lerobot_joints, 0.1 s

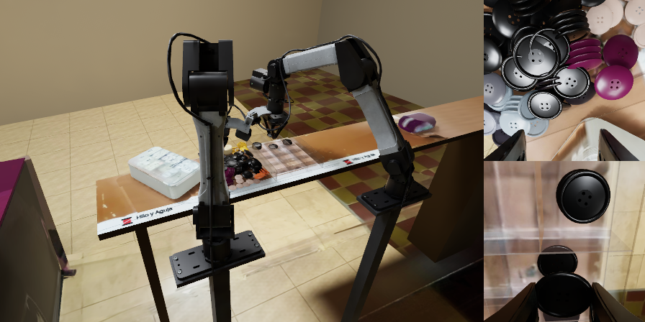R joints 26 127 107 -66 0 -64, 401 -79 65, 6 3 -100, 100 0 6, 35. L joints -21 102 78 -62 0 97, 316 154 101, 7 -2 -100, -88 46 -7, 47. Camera -449 403 578, 77 -33 -55, -39 -92 0
{"right_j1.pos": 25.9, "right_j2.pos": 127.3, "right_j3.pos": 106.5, "right_j4.pos": -65.5, "right_j5.pos": -0.3, "right_j6.pos": -64.4, "right_grip.pos": 36, "left_j1.pos": -21.0, "left_j2.pos": 101.5, "left_j3.pos": 78.0, "left_j4.pos": -62.4, "left_j5.pos": -0.2, "left_j6.pos": 96.6, "left_grip.pos": 48}

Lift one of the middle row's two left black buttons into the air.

{"right_j1.pos": 25.3, "right_j2.pos": 126.4, "right_j3.pos": 106.5, "right_j4.pos": -65.5, "right_j5.pos": 0.2, "right_j6.pos": -64.4, "right_grip.pos": 29, "left_j1.pos": -22.5, "left_j2.pos": 103.8, "left_j3.pos": 74.9, "left_j4.pos": -59.0, "left_j5.pos": -0.6, "left_j6.pos": 98.7, "left_grip.pos": 49}
